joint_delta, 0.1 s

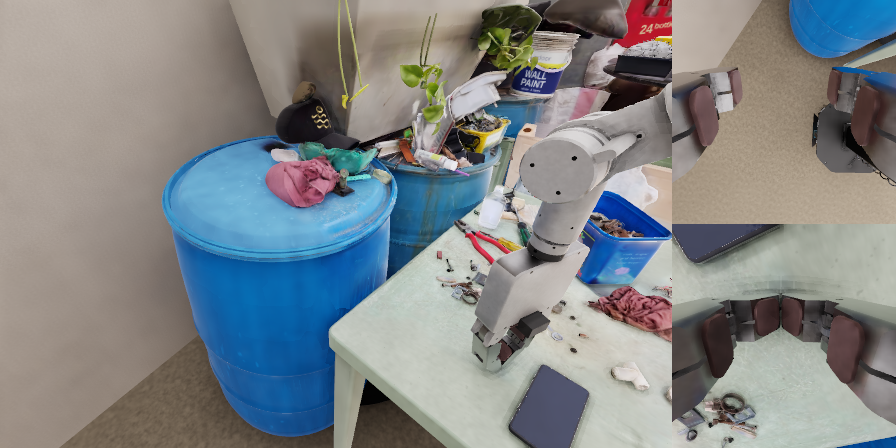R joints 46 82 118 97 146 -49 16, 418 -302 4, 1 -1 -100, -37 93 -1, 12. L joints -80 22 18 -103 55 -124 136, 267 511 272, 30 -2 -96, 0 -100 2, 102. Torso joints 24. Base. Camera 56 -1 578, 83 0 -56, 0 -100 0

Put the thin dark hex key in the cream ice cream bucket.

R496502506498497499511500
